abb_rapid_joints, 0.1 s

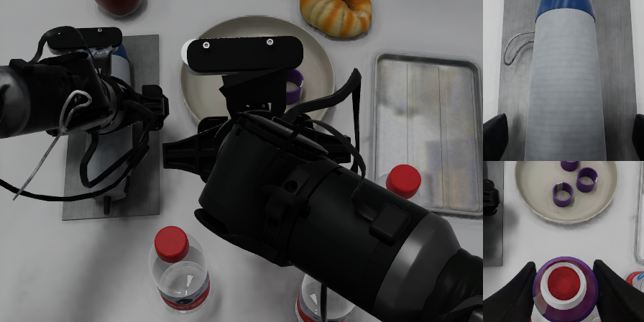R joints 62 97 -81 -34 59 63, 288 -5 217, 57 9 -82, 18 -98 1, 40. L joints -27 111 -61 42 27 -72, 400 193 35, 44 12 -89, 22 -98 -2, 88. Camera 30 -34 688, 45 7 -89, 16 -99 0
T_ROB_R: MoveAbsJ [62.0,96.9,-80.5,-33.6,58.6,62.7], vmax, fine, tool0;
T_ROB_R: g_MoveTo 39.8;
T_ROB_L: MoveAbsJ [-26.6,111.2,-61.2,42.0,27.5,-71.6], vmax, fine, tool0;
T_ROB_L: g_MoveTo 88.0;

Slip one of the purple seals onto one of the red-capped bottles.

T_ROB_R: MoveAbsJ [61.9,98.3,-80.4,-33.7,59.4,62.7], vmax, fine, tool0;
T_ROB_R: g_MoveTo 35.2;
T_ROB_L: g_MoveTo 87.7;
